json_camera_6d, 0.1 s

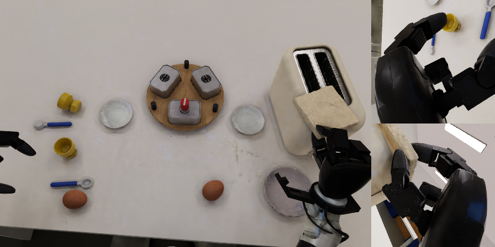R 263 12 558, -3 -84 54, 0 -54 -84, 8, tips 6 79 127, 5 94 124, -40 44 61. L -323 90 560, 73 45 52, -30 89 -35, 62, tips -7 -48 133, -8 -121 135, -41 -42 56. Camera 677, 0 -45 -89
{"right": {"position": [0.263, 0.012, 0.558], "rotation": [-0.999, 0.025, -0.020, 0.003, -0.542, -0.840], "gripper": 0.008, "thumb": [0.006, 0.079, 0.127], "index": [0.005, 0.094, 0.124], "middle": [-0.040, 0.044, 0.061]}, "left": {"position": [-0.323, 0.090, 0.560], "rotation": [0.619, -0.098, -0.780, -0.303, 0.886, -0.351], "gripper": 0.062, "thumb": [-0.007, -0.048, 0.133], "index": [-0.008, -0.121, 0.135], "middle": [-0.041, -0.042, 0.056]}}

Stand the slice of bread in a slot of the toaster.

{"right": {"position": [0.264, 0.006, 0.552], "rotation": [-1.000, 0.024, -0.020, 0.004, -0.541, -0.841], "gripper": 0.003, "thumb": [0.006, 0.079, 0.127], "index": [0.005, 0.094, 0.124], "middle": [-0.040, 0.044, 0.061]}, "left": {"position": [-0.323, 0.090, 0.560], "rotation": [0.618, -0.099, -0.780, -0.303, 0.885, -0.352], "gripper": 0.068, "thumb": [-0.007, -0.049, 0.133], "index": [-0.008, -0.121, 0.135], "middle": [-0.041, -0.042, 0.056]}}
